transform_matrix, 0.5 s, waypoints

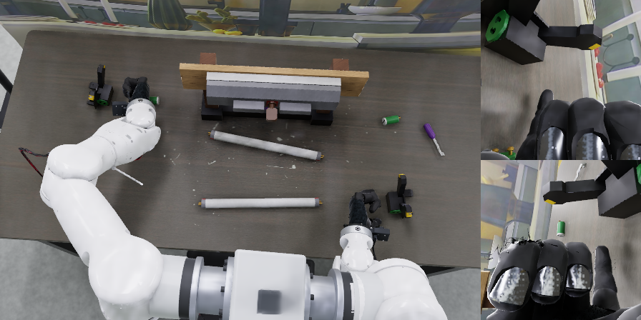R 295 -340 46, 24 -76 -60, -96 -28 -4, 62, tips -24 -116 208, -14 -193 202, 2 -128 109, 15 -127 98, 24 -125 89. L 582 451 54, 10 81 -58, 99 -12 -1, 61, tips -36 119 198, -24 195 194, -18 123 105, -6 123 92, 0 126 80. Camera -41 48 1253, 34 1 -94, 7 -100 1
right matrix: 0.136 -0.961 0.242 0.295 -0.588 -0.275 -0.761 -0.340 0.798 -0.039 -0.602 0.046; gripper: 0.062; thumb: -0.024 -0.116 0.208; index: -0.014 -0.193 0.202; middle: 0.002 -0.128 0.109; ring: 0.015 -0.127 0.098; little: 0.024 -0.125 0.089
left matrix: 0.080 0.992 0.095 0.582 0.579 -0.124 0.806 0.451 0.811 -0.009 -0.584 0.054; gripper: 0.061; thumb: -0.036 0.119 0.198; index: -0.024 0.195 0.194; middle: -0.018 0.123 0.105; ring: -0.006 0.123 0.092; little: 0.000 0.126 0.080

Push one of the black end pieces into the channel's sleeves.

right matrix: 0.136 -0.960 0.244 0.295 -0.588 -0.276 -0.760 -0.339 0.797 -0.040 -0.602 0.046; gripper: 0.064
left matrix: 0.058 0.995 0.081 0.589 0.600 -0.100 0.794 0.505 0.798 0.002 -0.603 0.035; gripper: 0.063; ring: -0.006 0.123 0.093
